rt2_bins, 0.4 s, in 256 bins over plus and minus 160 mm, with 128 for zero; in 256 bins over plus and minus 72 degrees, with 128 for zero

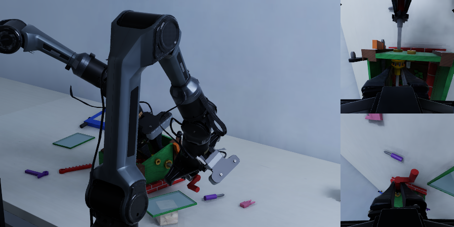R 338 -200 63, 43 42 -80, -90 15 -41, 15. L 364 -65 64, 38 -22 -90, -90 14 -42, 26. Camera -577 -894 577, 73 61 -31, 64 -77 0

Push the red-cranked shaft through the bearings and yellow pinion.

0 129 129 128 128 128 128 255 128 128 128 128 128 128 192
